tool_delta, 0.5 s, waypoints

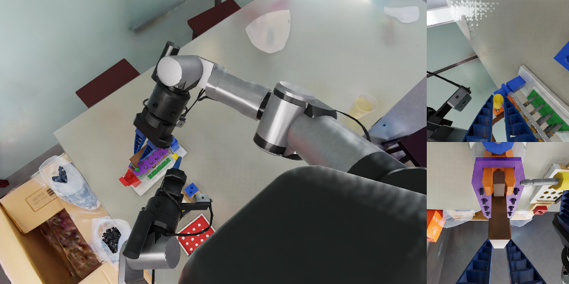R -206 736 246, -50 71 -50, 71 0 -70, 18. L -102 776 238, 17 44 88, -34 87 -37, 14. Camera 886, 0 93 36, 100 0 0

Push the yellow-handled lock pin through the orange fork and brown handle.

R502500502500501500486 L490499505500500500486
